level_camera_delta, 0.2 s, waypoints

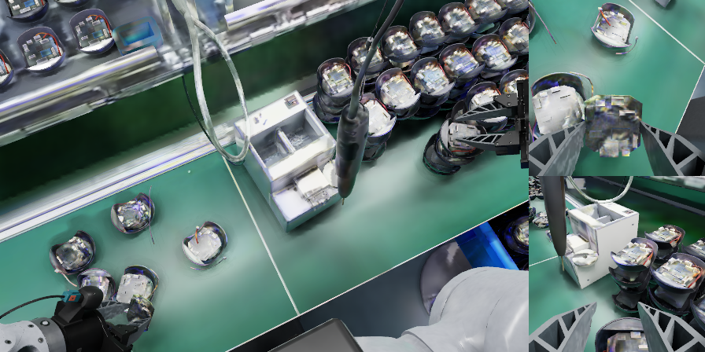R 324 618 314, -85 50 15, 17 -1 99, 34. L -207 714 26, 45 85 29, 84 -28 -47, 45. Camera 802, 0 94 35, 100 0 0

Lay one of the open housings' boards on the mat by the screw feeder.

R500500500500500500499 L528494517515505490490
